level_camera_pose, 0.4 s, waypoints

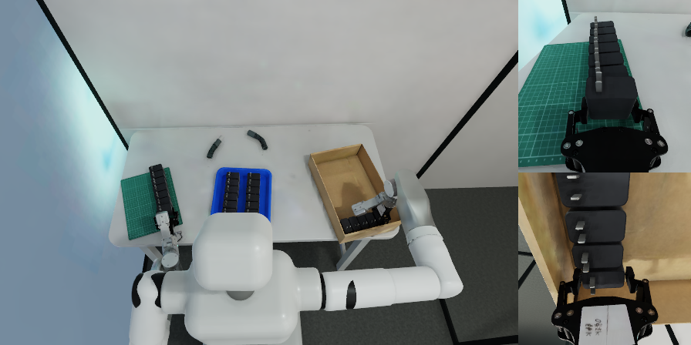R 481 1157 519, 4 100 2, -24 -1 97, 61. L -381 1180 539, -30 26 92, 95 6 30, 56. Camera 1218, 0 85 53, 100 0 0
R620789380504600502476499597061 L405795385470526592595506530056

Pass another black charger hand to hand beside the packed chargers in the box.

R618775380494599510485490598061 L407785384472515595595516526042
